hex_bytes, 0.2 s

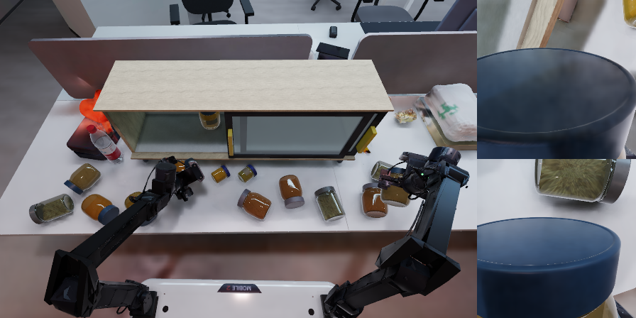R 519 717 326, 13 94 33, 94 -2 -33, 87. L -226 767 416, 6 64 76, 39 69 -61, 86. Camera 891, -1 85 52, 100 1 0

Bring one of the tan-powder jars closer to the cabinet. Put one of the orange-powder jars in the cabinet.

7D868F7B983684685444081479B7F69468496AC455
